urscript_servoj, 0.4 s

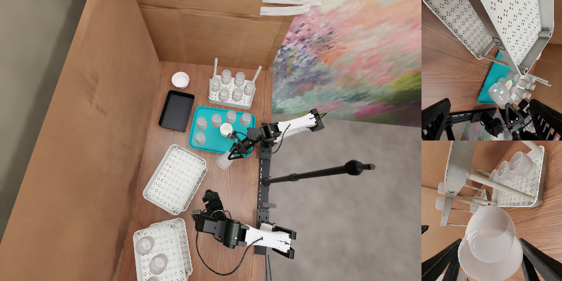R joints 22 33 25 -16 -18 61, 234 -104 224, 71 60 -36, -1 -51 -86, 59. L joints -7 88 108 -84 31 -43, 309 130 348, 30 -55 -78, 37 -68 63, 90. Camera 314 125 1310, 3 -27 -96, -99 -11 0
servoj([0.3777, 0.5843, 0.4402, -0.2806, -0.3112, 1.0727]) # right
rq_move(87) # right
servoj([-0.1149, 1.5395, 1.8781, -1.4608, 0.5423, -0.7452]) # left
rq_move(1) # left

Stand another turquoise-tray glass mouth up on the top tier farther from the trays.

servoj([0.4812, 0.5799, 0.4022, -0.0351, -0.2142, 1.2321]) # right
rq_move(139) # right
servoj([-0.2100, 1.5580, 1.9361, -1.5143, 0.7025, -0.9217]) # left
